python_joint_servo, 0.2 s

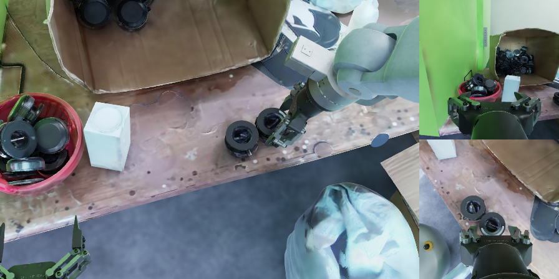R joints 43 56 -119 81 93 -16 -16, 558 -193 22, 22 30 -93, 81 -59 0, 75. L joints 97 -82 -35 -128 -9 14 6, 425 215 154, 96 -12 -24, -12 -99 1, 103. Camera 99 39 953, 44 -11 -89, -23 -97 0
right.servo_j([0.753, 0.983, -2.073, 1.414, 1.616, -0.281, -0.282])
right.gripper.move(0.075)
left.servo_j([1.699, -1.429, -0.615, -2.242, -0.165, 0.246, 0.104])
left.gripper.move(0.103)

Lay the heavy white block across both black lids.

right.servo_j([0.760, 0.982, -2.073, 1.418, 1.613, -0.282, -0.281])
right.gripper.move(0.076)
